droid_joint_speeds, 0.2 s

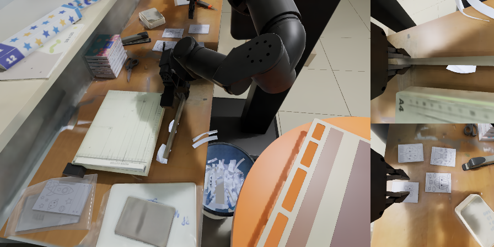R joints 69 -94 -47 -142 -143 28 -61, 243 -236 97, 10 11 -99, 1 -99 -11, 34. L joints 48 73 16 -140 171 -35 69, 209 311 26, -12 -24 -96, 99 -8 -10, 17. Camera 76 841 620, 14 -54 -83, -99 -15 -7

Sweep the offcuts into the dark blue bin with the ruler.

[0.00, 0.00, 0.00, 0.00, 0.00, 0.00, 0.00, 0.68, -0.89, 0.12, -0.75, 0.20, 0.09, -0.04, 0.05, 0.90]
